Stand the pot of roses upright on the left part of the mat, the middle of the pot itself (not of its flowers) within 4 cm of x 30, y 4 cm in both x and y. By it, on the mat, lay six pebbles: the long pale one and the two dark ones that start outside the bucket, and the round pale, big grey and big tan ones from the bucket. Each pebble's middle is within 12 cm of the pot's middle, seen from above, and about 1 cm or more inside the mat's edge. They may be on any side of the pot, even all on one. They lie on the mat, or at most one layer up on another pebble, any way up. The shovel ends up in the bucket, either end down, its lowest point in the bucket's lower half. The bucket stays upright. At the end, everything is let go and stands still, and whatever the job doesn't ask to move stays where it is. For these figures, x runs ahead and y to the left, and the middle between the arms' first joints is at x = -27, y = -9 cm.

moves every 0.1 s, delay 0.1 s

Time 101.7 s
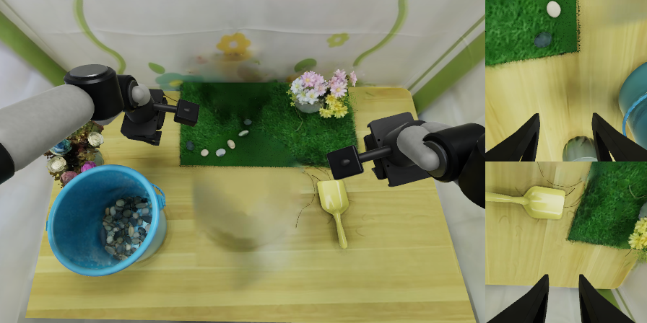C571 R556625290500599515476486596026e599534216 L446648315502600494499495400049e432548244

L467484497501480502507
L468484497502480501510
L468484497502480501507
L467483498502479501510
L467483498502480501507
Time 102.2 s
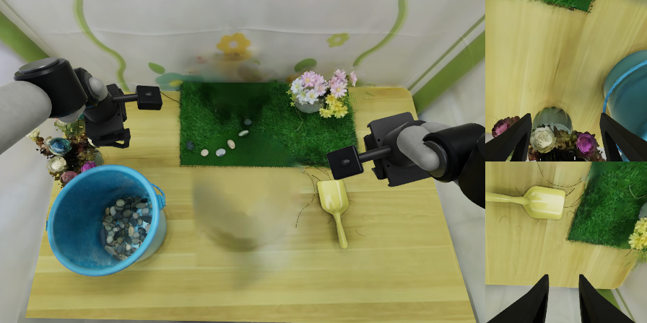C571 R556625290500599515476486596026e599534216 L431641313500600496533496406063e427544239

L467484498502480501510
L464484498502479501507
L464485497502479501507
L465485497502479501500
L465486497502479501500
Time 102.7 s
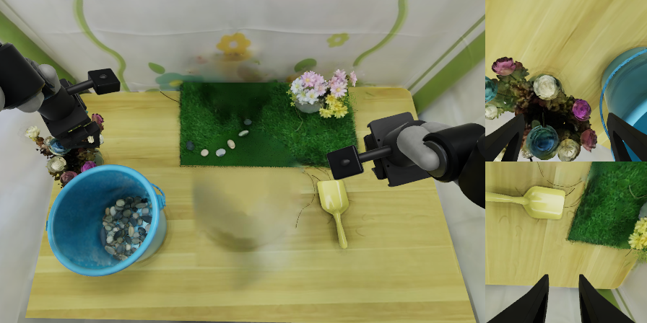C571 R556625290500599515476486596026e599534216 L415634311500600498563498423074e425542237

L465487497502479501500
L478493497501487500500
L481497497501489500500
L481498496501488500500
L478497497501487500500
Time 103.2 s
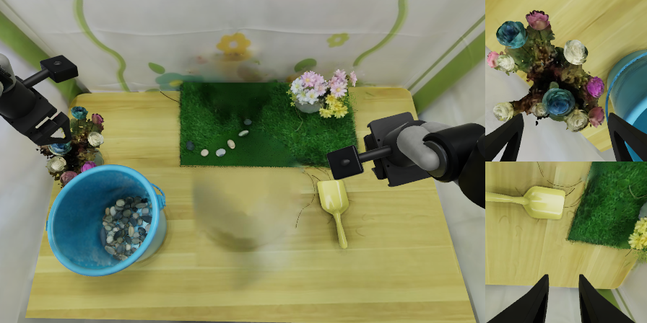C571 R556625290500599515476486596026e599534216 L403630311499600501581501441074e423542236

L486498498500492500500
L491505498500494500500
L495509498500495500500
L495511498500495500500
L495509499500496500500
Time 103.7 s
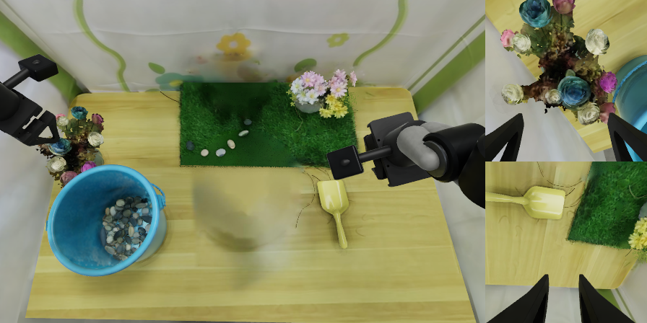C571 R556625290500599515476486596026e599534216 L397631310499600501587502450074e423544237

L496507500500496499500
L497506500500497499500
L497507499500497500500
L497507500500497500500
L499505500
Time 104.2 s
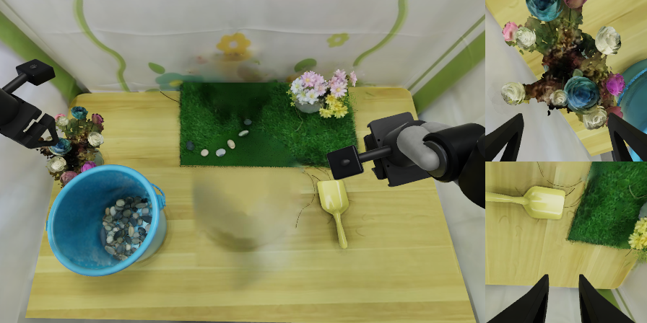C571 R556625290500599515476486596026e599534216 L395634310499600501589502454074e423546238

L500502500
hold
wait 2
L505511501500498500500
L508520501501497500500
L510524499
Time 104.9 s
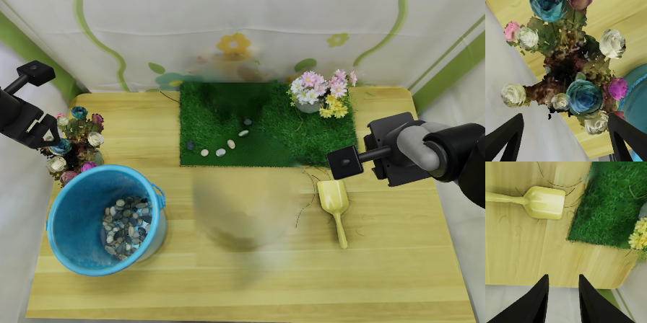C571 R556625290500599515476486596026e599534216 L396637310498600502590502457074e424547238

L505515497
L503510500
L502510502
L502512501
L500512499
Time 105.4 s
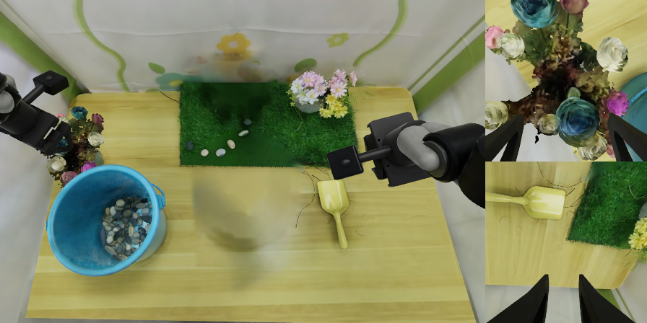C571 R556625290500599515476486596026e599534216 L398645309499600501590502457074e424551240

L499509500
L499507502
L500507502
L500508501
L500505501
